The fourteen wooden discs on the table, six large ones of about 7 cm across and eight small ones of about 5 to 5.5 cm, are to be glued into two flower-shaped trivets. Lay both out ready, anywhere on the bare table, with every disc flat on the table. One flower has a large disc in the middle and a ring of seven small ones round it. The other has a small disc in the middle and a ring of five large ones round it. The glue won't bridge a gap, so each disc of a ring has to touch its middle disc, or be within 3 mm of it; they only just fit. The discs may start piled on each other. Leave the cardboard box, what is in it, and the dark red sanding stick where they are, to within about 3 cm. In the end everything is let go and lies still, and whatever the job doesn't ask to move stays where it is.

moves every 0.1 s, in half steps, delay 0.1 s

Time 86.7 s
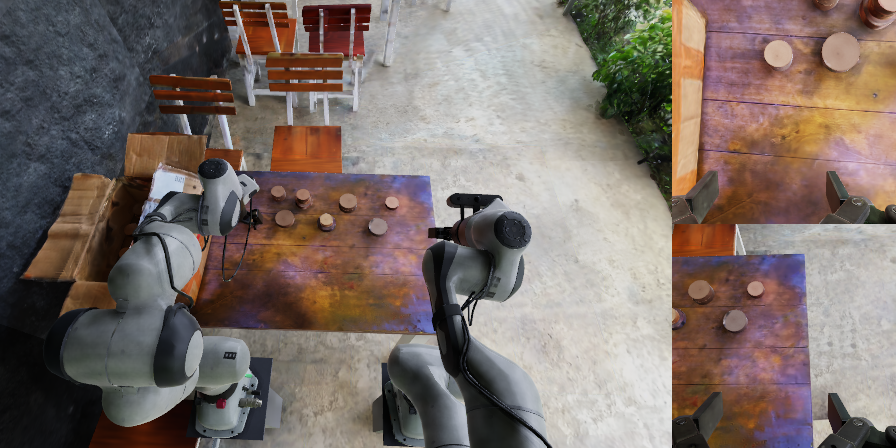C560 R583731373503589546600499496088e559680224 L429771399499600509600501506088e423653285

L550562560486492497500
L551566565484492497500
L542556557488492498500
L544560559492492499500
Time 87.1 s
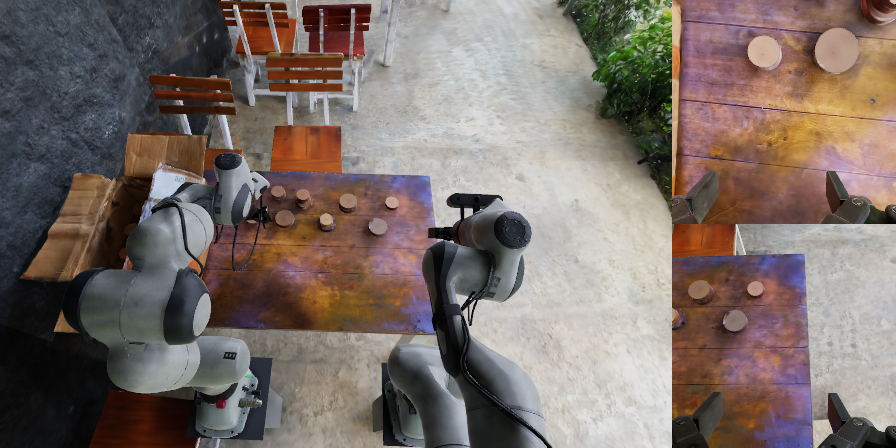C560 R583731373503589546600499496088e559680224 L434779405499600502600500509088e423653299

L543564561496492499500
L547568564500492500500
L539556554502494500500
L539560554502494502500
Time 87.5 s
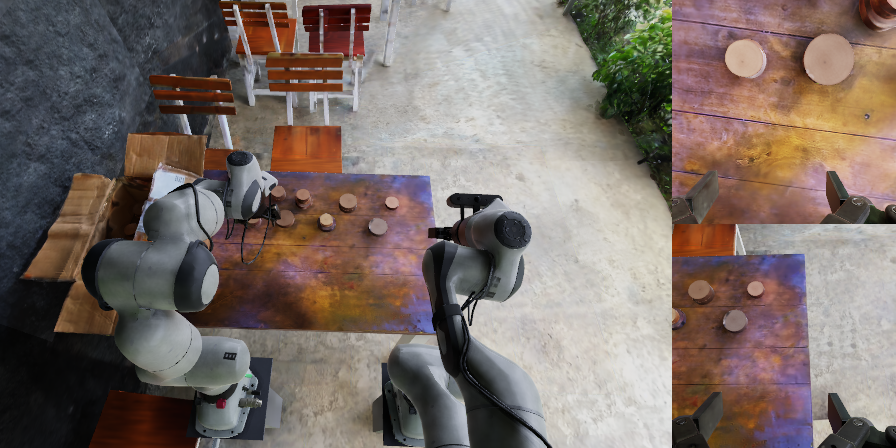C560 R583731373503589546600499496088e559680224 L440788411501600499599499512088e424656313

L538562556502494502500
L541568563502494502500
L536556556502494502500
L538562558502494502500
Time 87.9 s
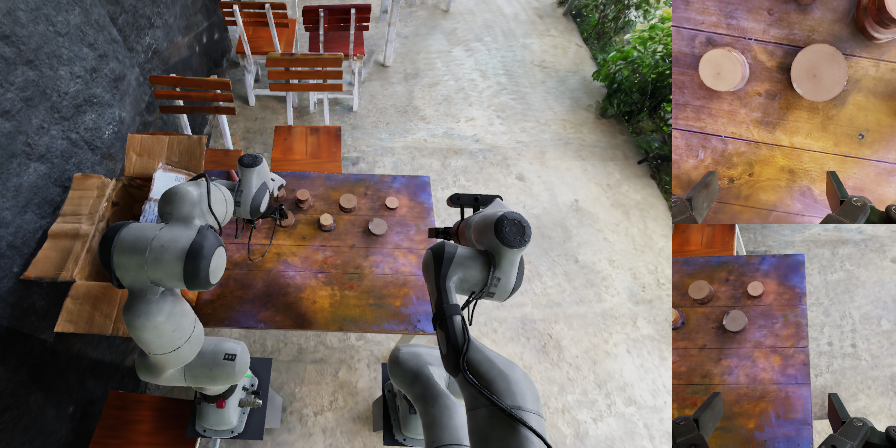C560 R583731373503589546600499496088e559680224 L445797417501600499599499515088e425660323

L538564558502494502500
L538562558504494503500
L536558556504494503500
L531552551504494503500
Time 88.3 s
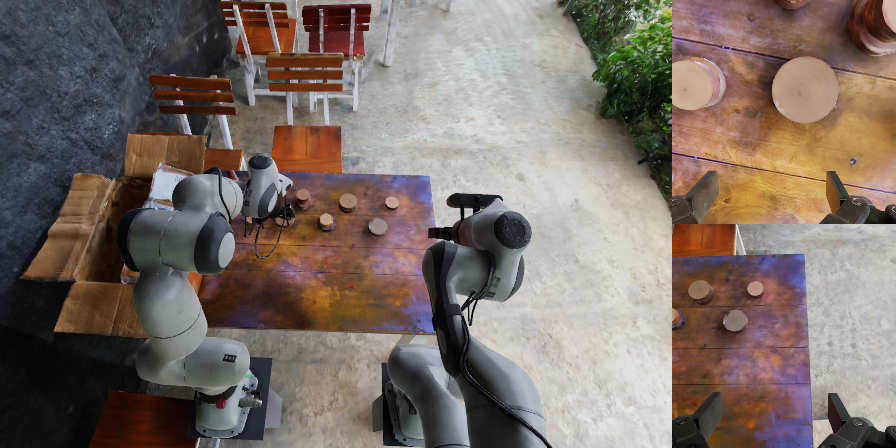C560 R583731373503589546600499496088e559680224 L450806422502600498598499517088e427665333

L524542545503496505500
L516532542503496505500
L511524537503496505500
L508518534503498505500
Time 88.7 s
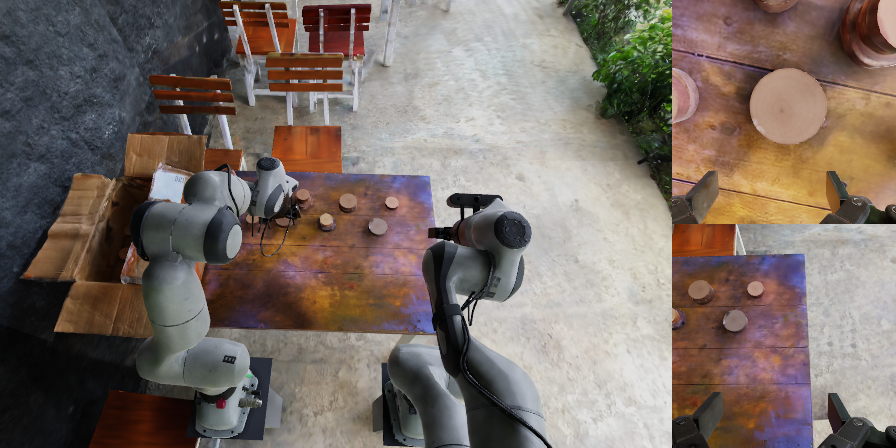C560 R583731373503589546600499496088e559680224 L454814427502600498598499519088e428671341

L507516530503498505500
L507516528503498505500
L507516526505498505500
L507516526506498503500
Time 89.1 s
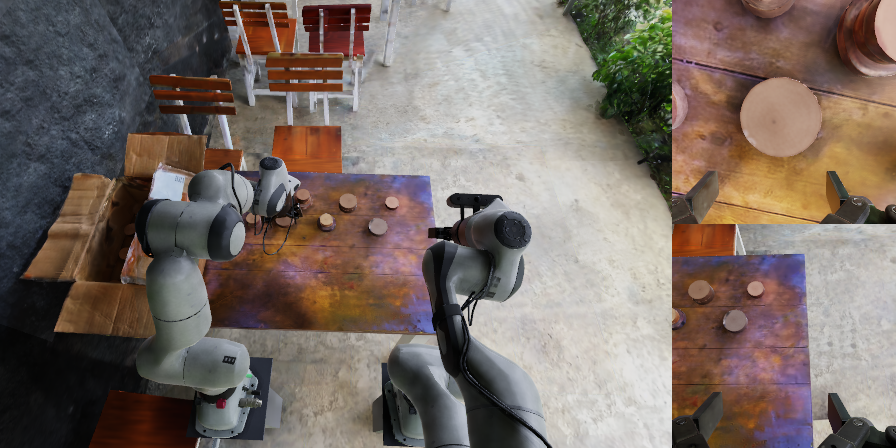C560 R583731373503589546600499496088e559680224 L455816428502600498598499520088e429673343

L506512523506498503500
L502506521
L501502518
L499500516
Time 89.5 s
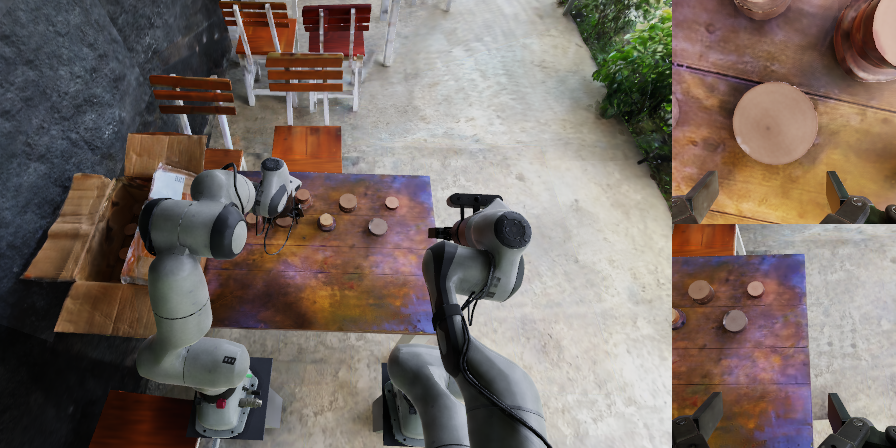C560 R583731373503589546600499496088e559680224 L456817429502600498598498520088e429674345

L499498516
L499500514
L500500512
L500502508
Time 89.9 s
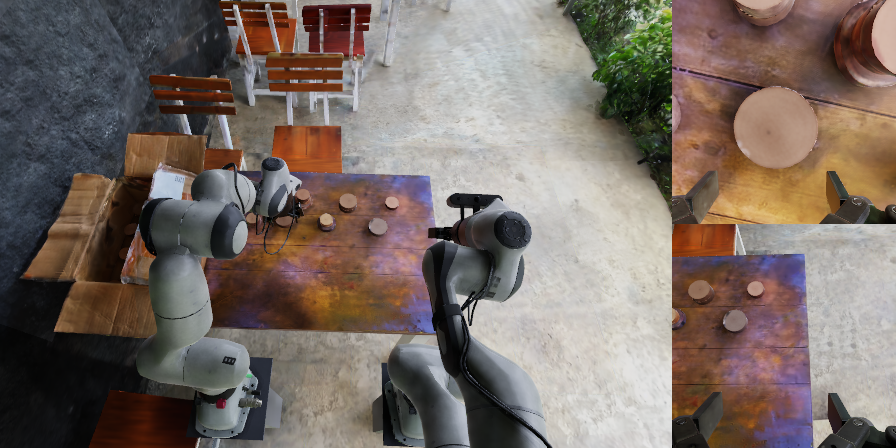C560 R583731373503589546600499496088e559680224 L456817431501600499598499521088e430674345

L501502504
hold
hold
hold
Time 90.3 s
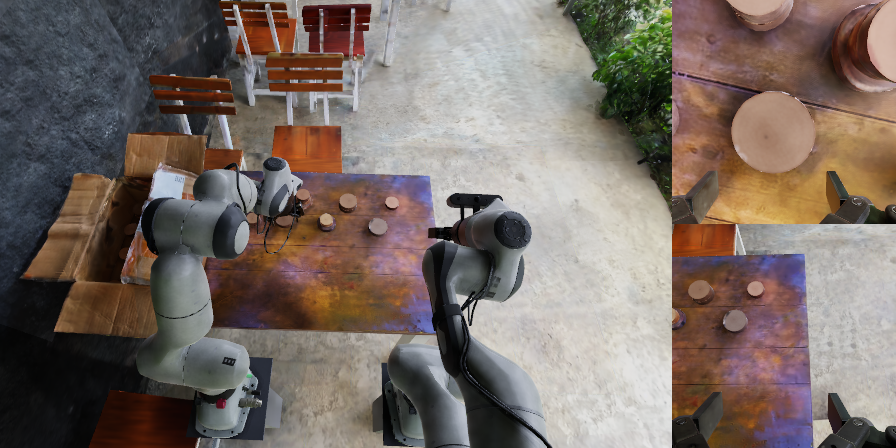C560 R583731373503589546600499496088e559680224 L456818431500600500598500521088e430675345

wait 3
L497506516
L495512528
L494514529
L494522529
L495524526
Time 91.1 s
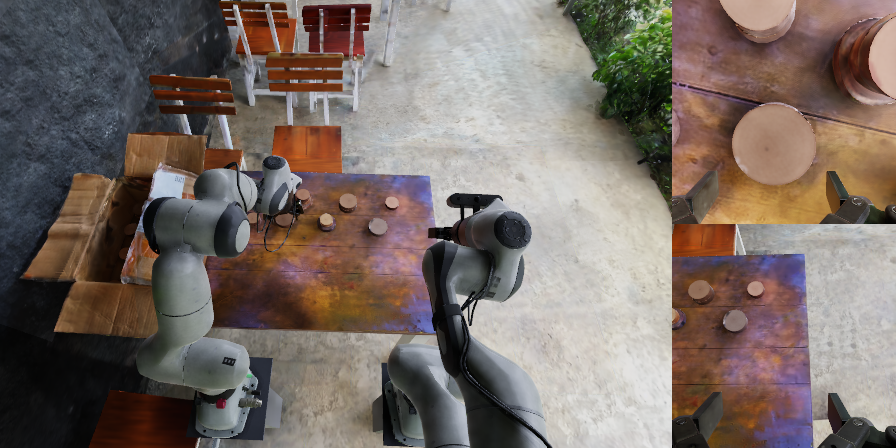C560 R583731373503589546600499496088e559680224 L455819435500600501598500521088e430676347

L496524522
L495520517
L495514513
L496512511
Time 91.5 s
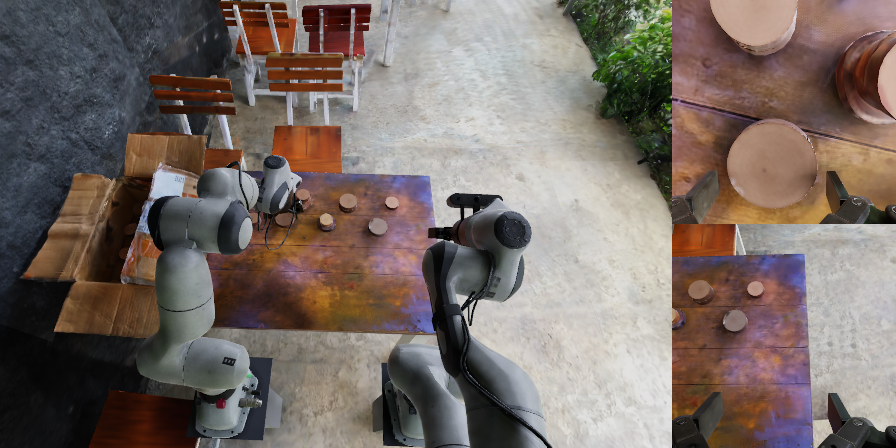C560 R583731373503589546600499496088e559680224 L455822437500600501598500522088e431679350

L496512511
L496514511
L497512507
L497508506
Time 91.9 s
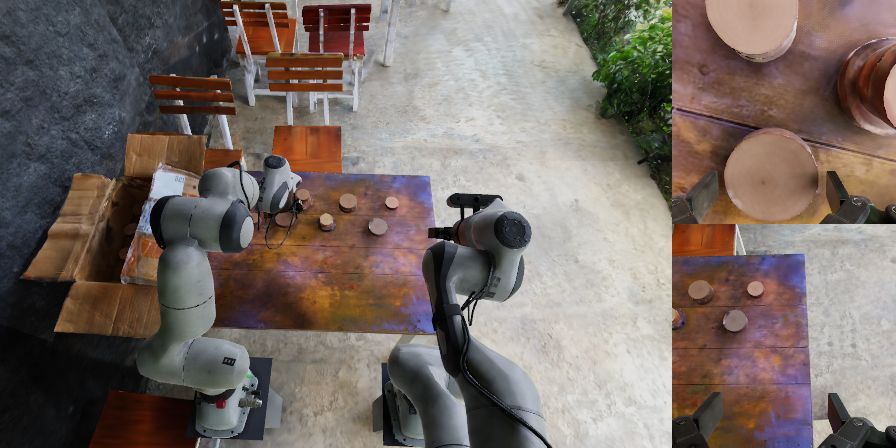C560 R583731373503589546600499496088e559680224 L454824439500600501598500522088e431681351

L498504502
hold
hold
hold
L498500500498504500460
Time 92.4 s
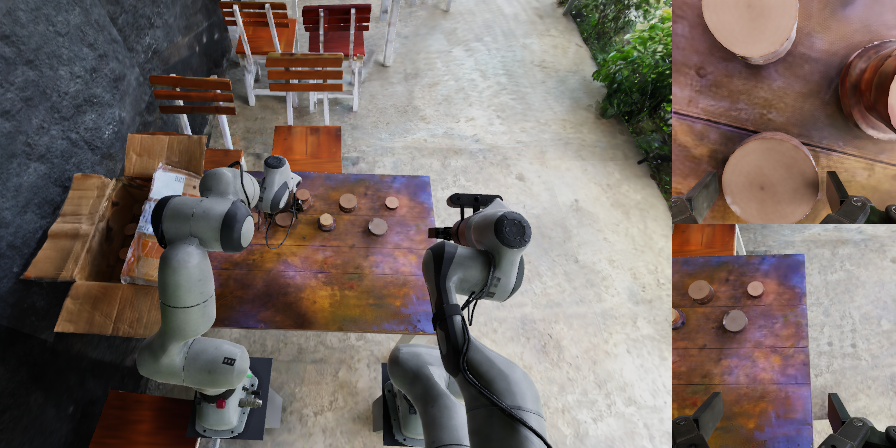C560 R583731373503589546600499496088e559680224 L454824439500600501598500522088e431682352

L498500500498502500460
L498500500498502500460
L498500498498500500460
L498500498498500500460
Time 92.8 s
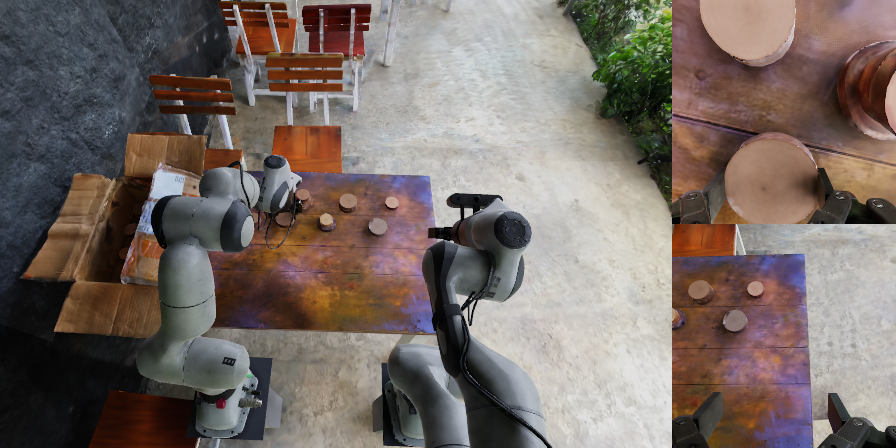C560 R583731373503589546600499496088e559680224 L454824440500600501598500521073e431682352

L498500498498500500460
hold
hold
hold
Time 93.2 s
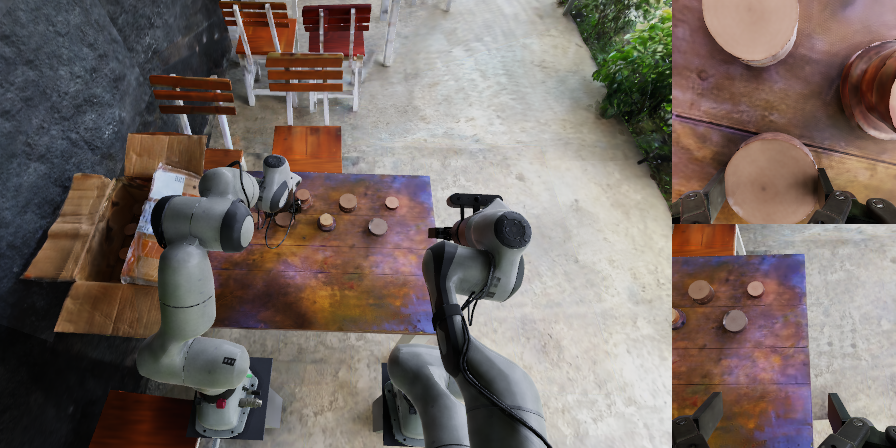C560 R583731373503589546600499496088e559680224 L454824440500600500598500521073e430682352

hold
L502490498
L503478496
L502460488498494500490
L502444478500486500490
L502444447500472498490
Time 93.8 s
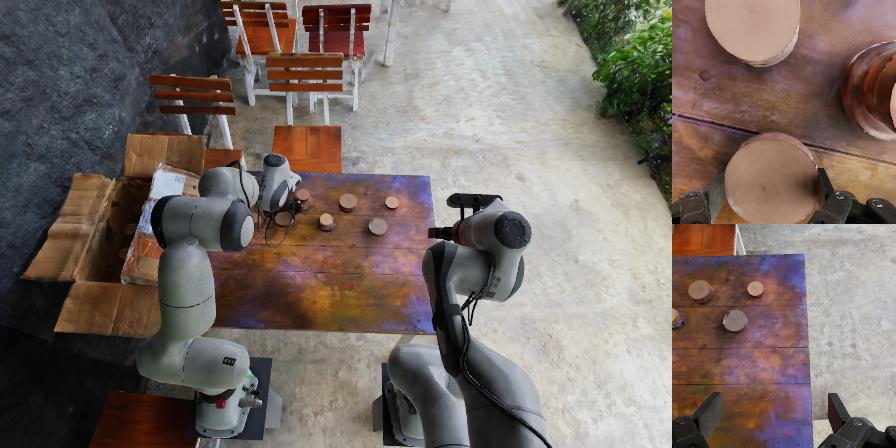C560 R583731373503589546600499496088e559680224 L453823440499600499598501521073e430681351

L502450417500460498490
L500460413500464498490
L499470396502462500490
L498476392504458501490
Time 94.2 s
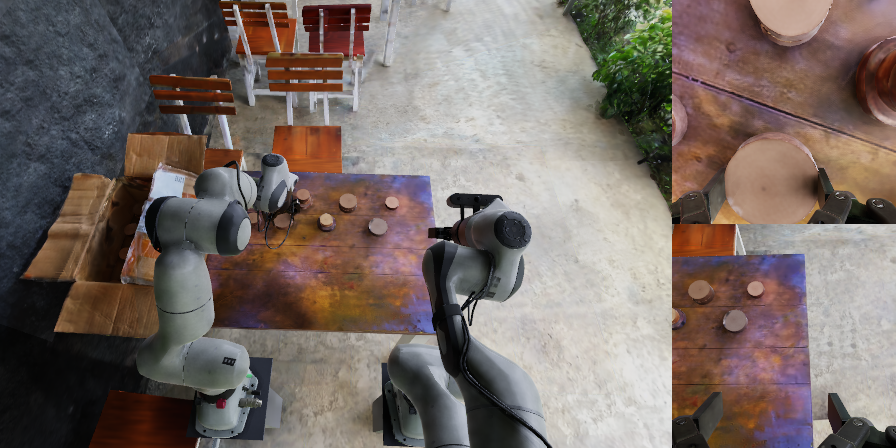C560 R583731373503589546600499496088e559680224 L453819433500600497594501534073e430677347

L498480404506462499490
L495480399506460499490
L492480395506456499490
L491478407506462501490
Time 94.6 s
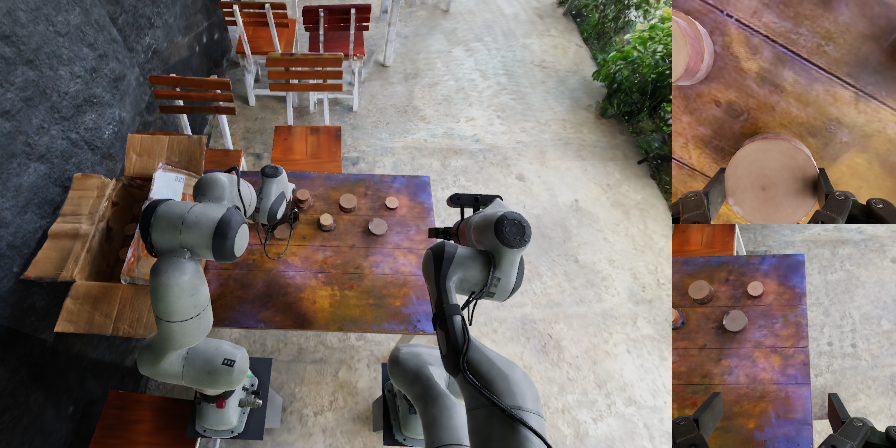C560 R583731373503589546600499496088e559680224 L453820421500600497587502549073e431672342

L492476401506460501490
L494476403506458499490
L494476411508462500490
L493482417508464500490
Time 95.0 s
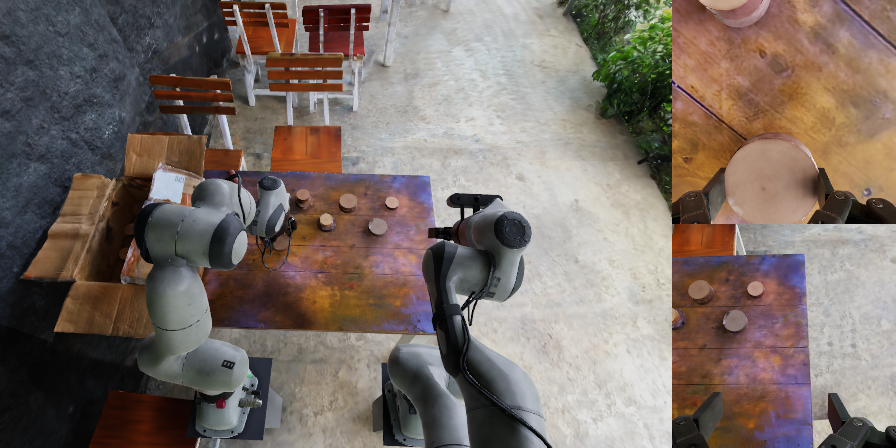C560 R583731373503589546600499496088e559680224 L453820410500600496577503564073e431668337

L493484427508466500490
L494486436506468499490
L495486452506474499490
L497490463506480499490
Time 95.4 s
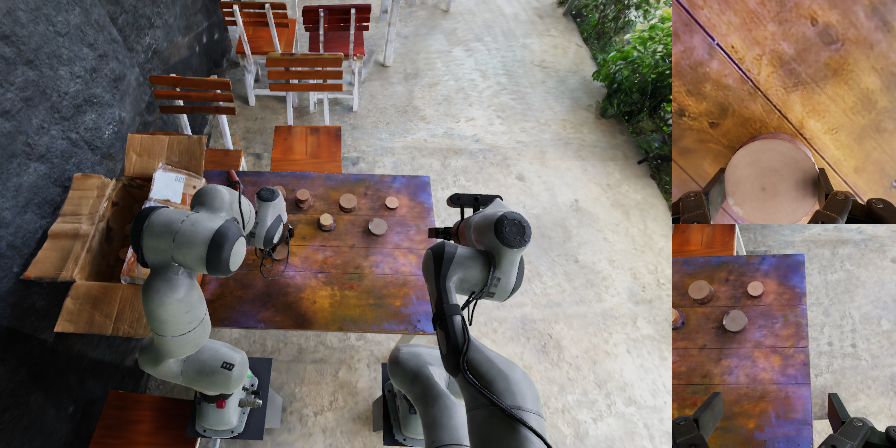C560 R583731373503589546600499496088e559680224 L452821401499600496567503574073e432666333

L497492473508486500490
L499496475508488500490
L500498478506488499490
L500502480506490499490
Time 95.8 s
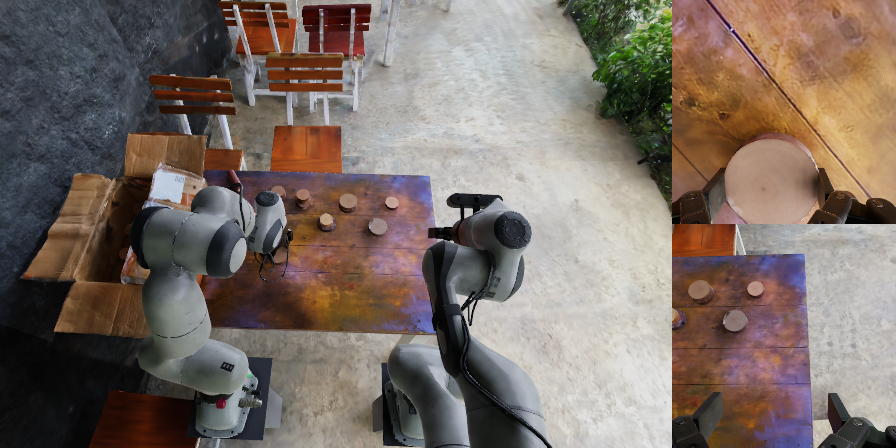C560 R583731373503589546600499496088e559680224 L452823399499600497565503576073e432665332

L499506484506490499490
L501506486506492499490
L500506488506492499490
L502502490506492499490
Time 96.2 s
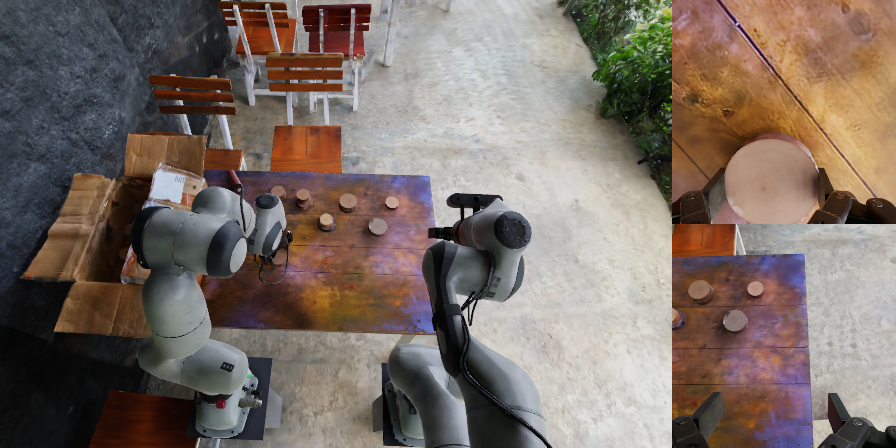C560 R583731373503589546600499496088e559680224 L451824398499600497564503577073e432665333

L502500490506492499490
L502498490506492499490
L502498490506492499490
L500498490504494499490
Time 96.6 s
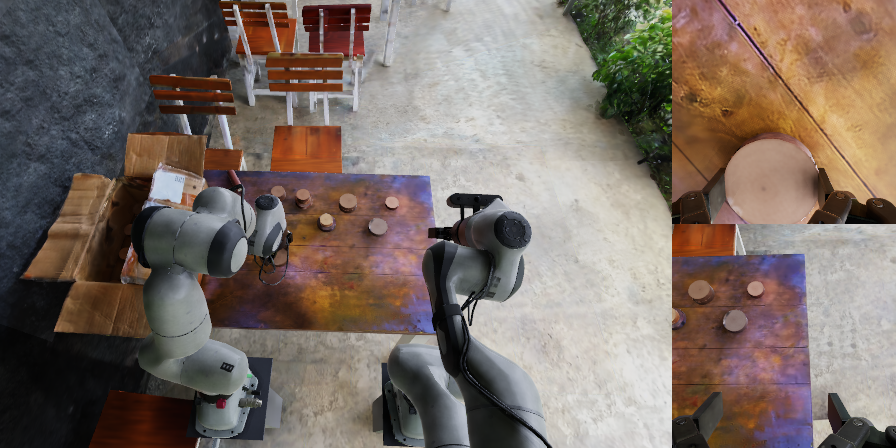C560 R583731373503589546600499496088e559680224 L452824398500600498563502577073e433666333

L500498490
L498496489
L498496489
L498496489
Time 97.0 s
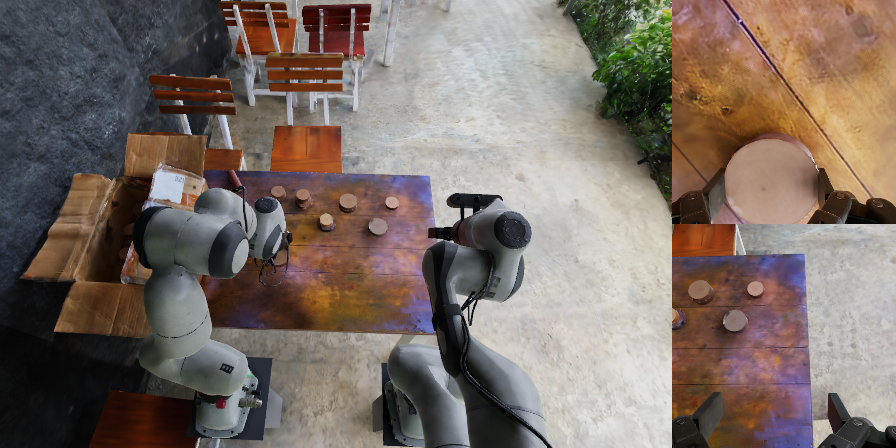C560 R583731373503589546600499496088e559680224 L452824398500600500562500579073e433665332

L498496489
L500496492
L499496496
hold
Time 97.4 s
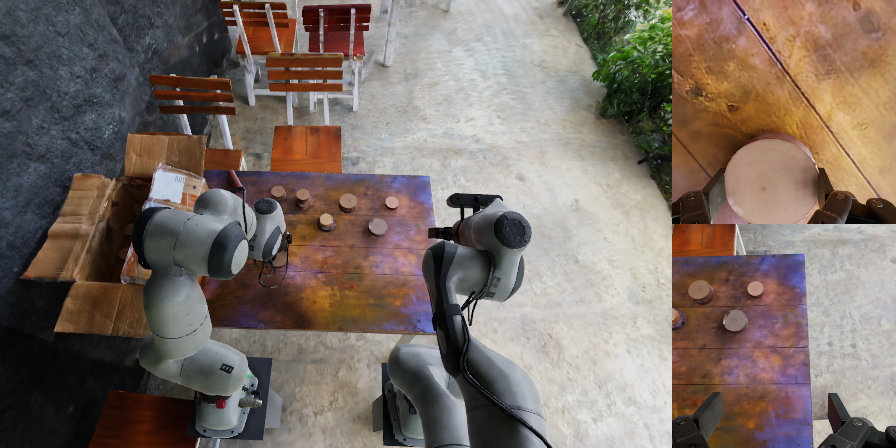C560 R583731373503589546600499496088e559680224 L451824396500600500561500579073e433665332

L502496502
L501496504
L501496504
L501496504
L501496504
L501496504
L501496506
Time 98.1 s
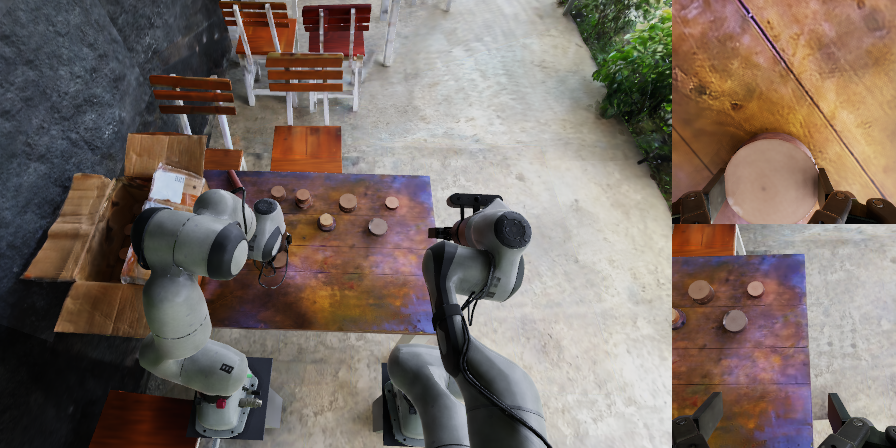C560 R583731373503589546600499496088e559680224 L451824396500600500561500579073e433665331

L503498507
L501498506
L501500504
L501502504
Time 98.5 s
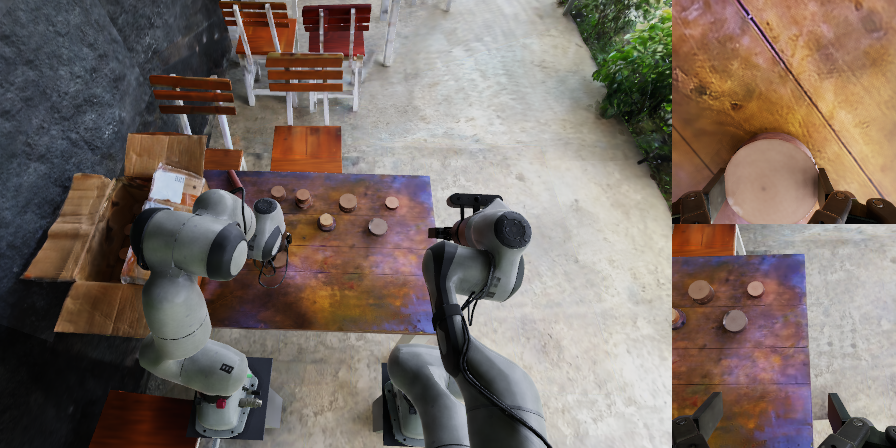C560 R583731373503589546600499496088e559680224 L451823396500600500561500579073e433665331

L501502504
L501502504500500500516
L502502502500500500516
L500504502500500500516
L500504500500500500510
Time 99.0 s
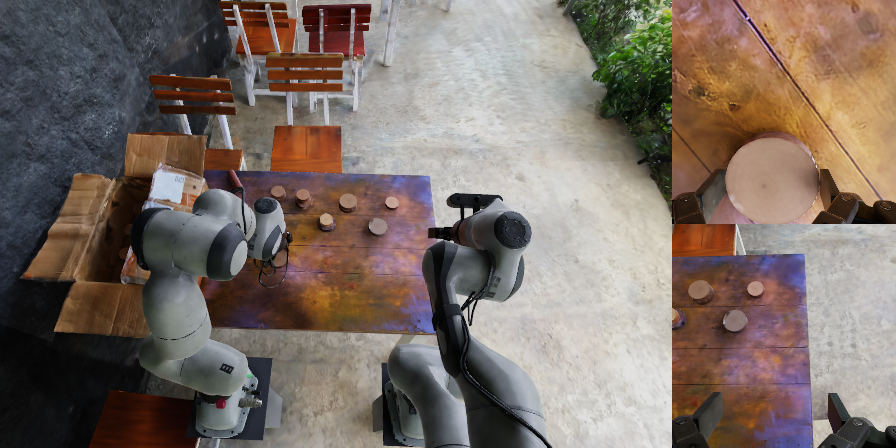C560 R583731373503589546600499496088e559680224 L452823397500600500561500579088e433665331

L500504500
L500504500
L500504500
L500504500
L500504500
L498504500
L498504500
L500492500
L500480500
L509458506500506500500
L519438510502510498500
L544438525505522497500
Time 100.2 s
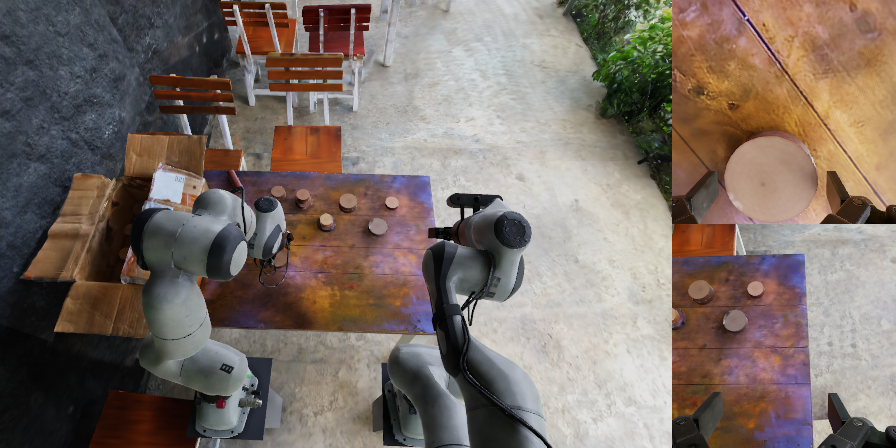C560 R583731373503589546600499496088e559680224 L452822397500600499562500579088e433664331

L563444532507532495500
L569458535509536496500
L576472539509538498500
L578482541509538498500
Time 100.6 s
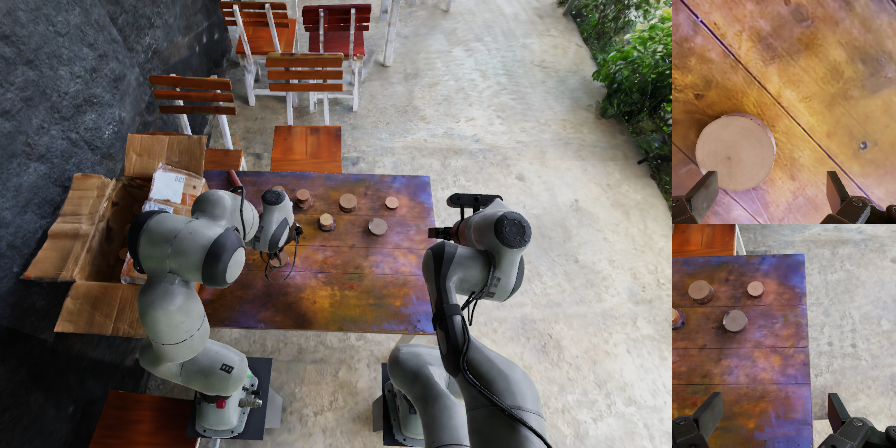C560 R583731373503589546600499496088e559680224 L461815402503600503571496570088e433663328

L579488546508538500500
L584496551508540500500
L586502553508540501500
L586506553508540501500
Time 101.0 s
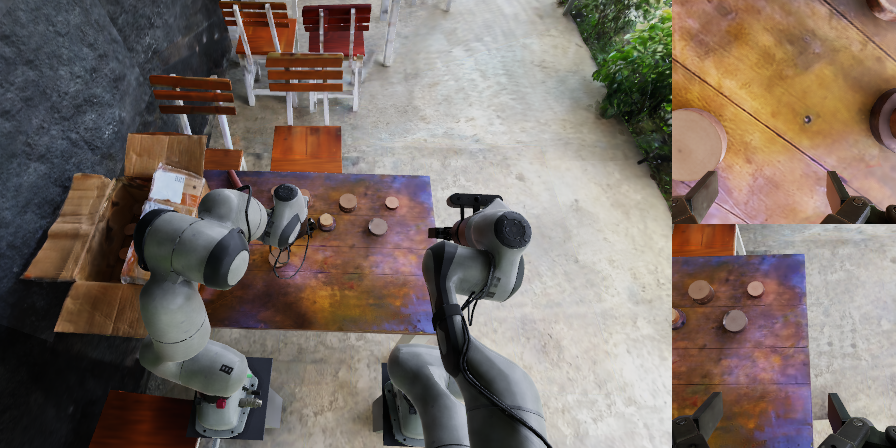C560 R583731373503589546600499496088e559680224 L473811407506600507582492557088e435664328

L587510555508540501500
L589510556508542501500
L587510557508540501500
L587510557510540502500
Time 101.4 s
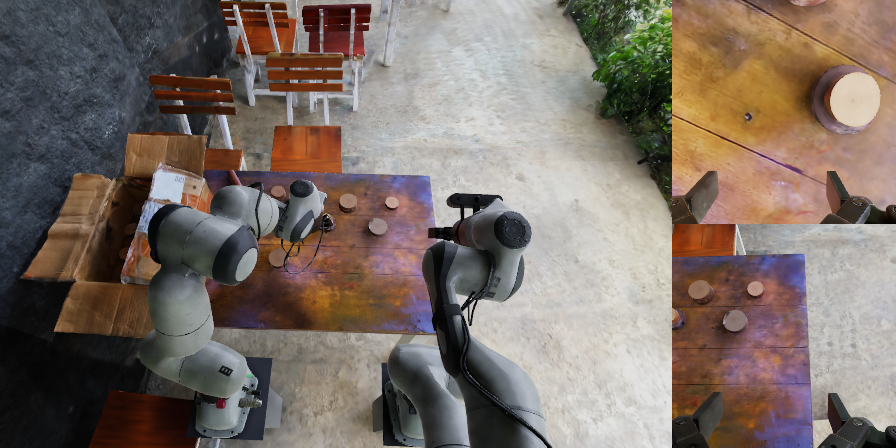C560 R583731373503589546600499496088e559680224 L486811414508599510590489541088e439667333

L589512558510540502500
L587512555510540502500
L589512556511540504500
L591512558511540504500
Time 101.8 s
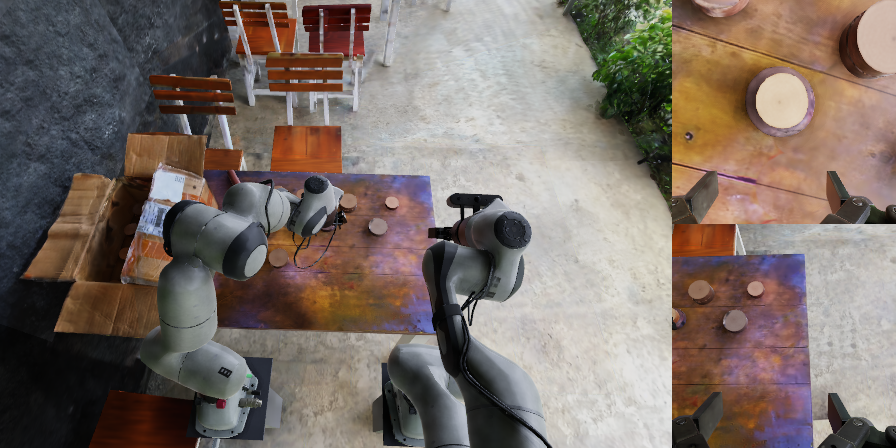C560 R583731373503589546600499496088e559680224 L500811421510599513597487522088e443672338

L589512558511540504500
L591512558511540504500
L590512560513540505500
L590512560513540505500
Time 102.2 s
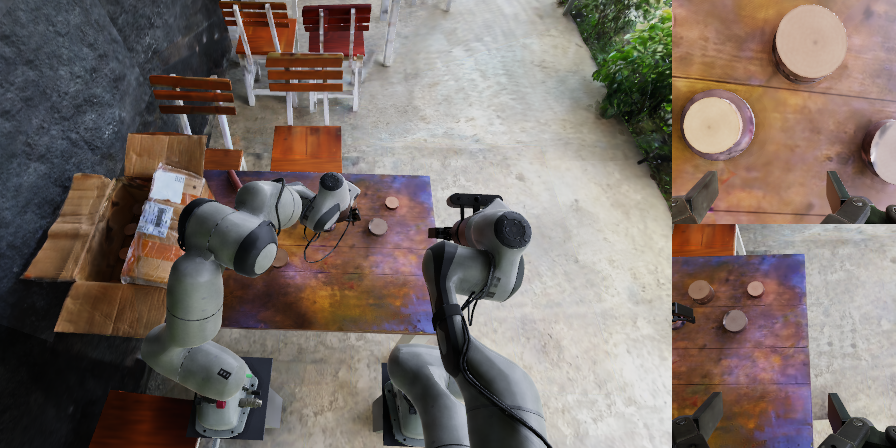C560 R583731373503589546600499496088e559680224 L511811427512598516599487506088e447677342

L593512558513540505500
L595512559513540505500
L593514558513540505500
L594514561513540507500
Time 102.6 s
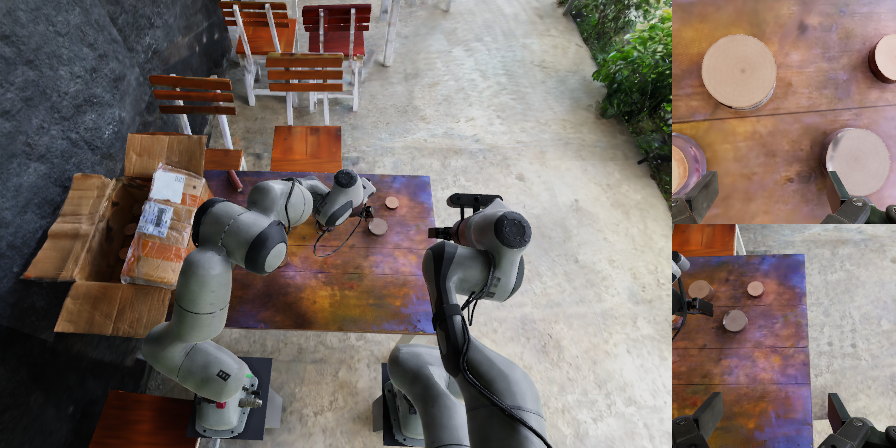C560 R583731373503589546600499496088e559680224 L524811434515597520598487488088e452683346

L594516561515540507500
L594518561515538507500
L597522559515538507500
L593528556515538507500
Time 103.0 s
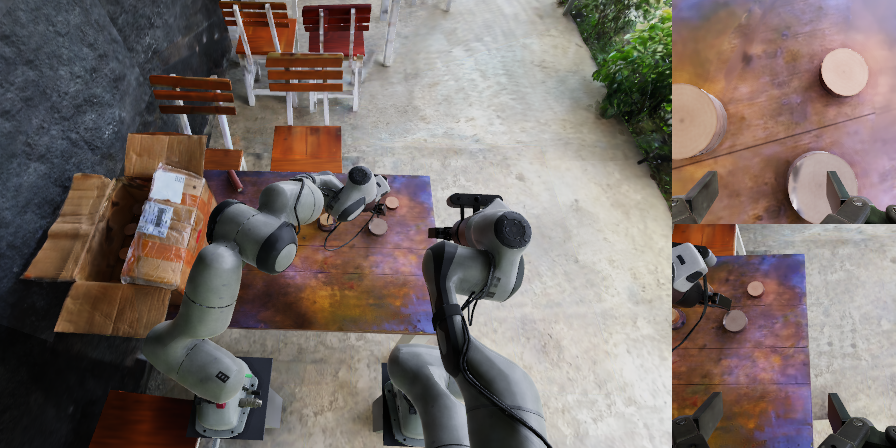C560 R583731373503589546600499496088e559680224 L536811440517596523595490470088e456691349

L586528553515534507500
L570528548513528505500
L559526542511524504500
L550522536509522506500
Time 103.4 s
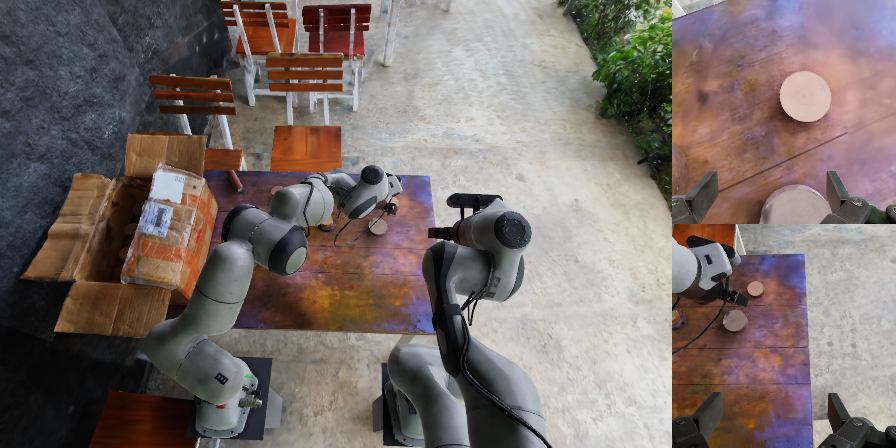C560 R583731373503589546600499496088e559680224 L547814446519595525590494457088e461700352

L543518531509520506500
L540514528509518506500
L534514523509516504500
L531514520507514503500
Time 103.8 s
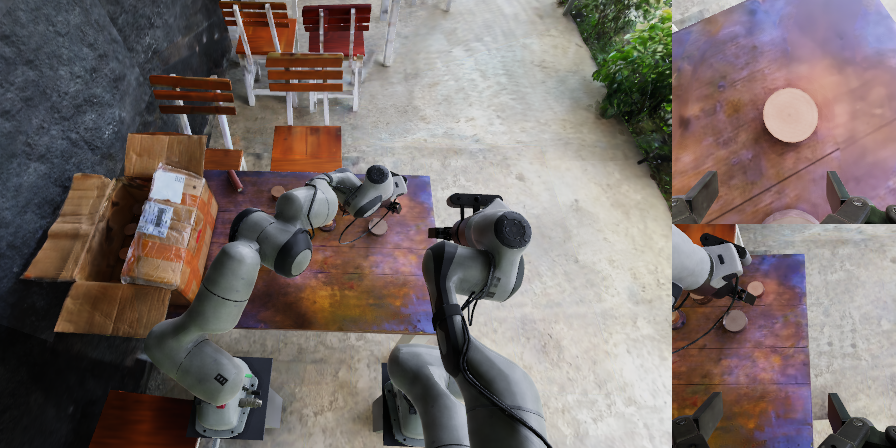C560 R583731373503589546600499496088e559680224 L552815450520594527587496450088e464706354

L529514518507514503500
L529514518507514505500
L528512515507512505500
L524510513505510505500
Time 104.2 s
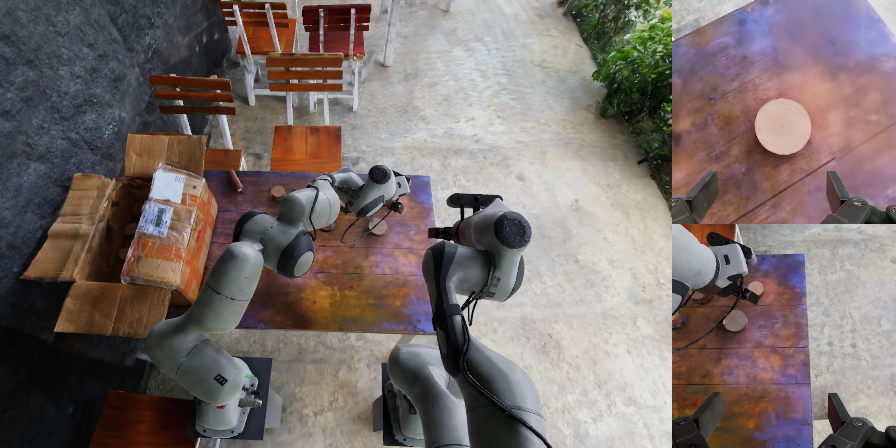C560 R583731373503589546600499496088e559680224 L554816451520594527585497447088e465709354

L519510510506508503500
L513510509506508503500
L511508508506508503500
L509508506506508503500
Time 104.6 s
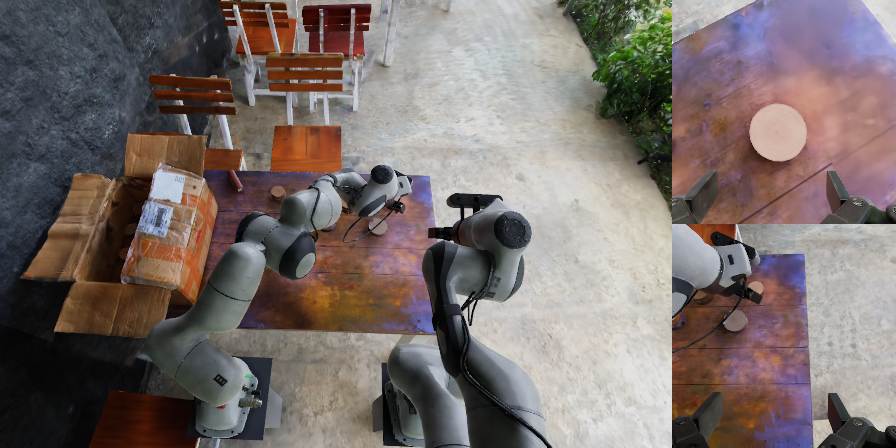C560 R583731373503589546600499496088e559680224 L556816452520594528584498446088e466711354

L509506506504506503500
L507506503
L506504503
hold
